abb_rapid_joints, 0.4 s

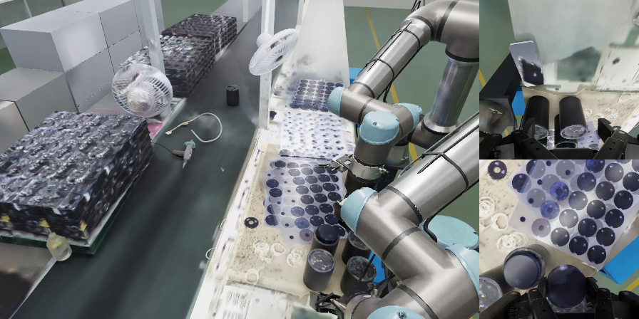R joints 146 -74 99 -115 -90 -82, 208 242 144, 0 0 -100, -67 -75 0, 57. L joints 130 -96 122 -94 -119 133, 236 507 161, 7 -59 -81, 100 6 4, 88. Camera 369 888 812, 19 -77 -61, -97 -24 0
T_ROB_R: MoveAbsJ [146.2,-74.4,99.3,-115.0,-90.0,-82.1], vmax, fine, tool0;
T_ROB_R: g_MoveTo 56.9;
T_ROB_L: MoveAbsJ [129.9,-96.2,122.4,-94.0,-119.4,133.3], vmax, fine, tool0;
T_ROB_L: g_MoveTo 87.6;

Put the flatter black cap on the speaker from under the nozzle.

T_ROB_R: MoveAbsJ [151.2,-72.2,96.1,-114.0,-90.0,-83.8], vmax, fine, tool0;
T_ROB_R: g_MoveTo 45.4;
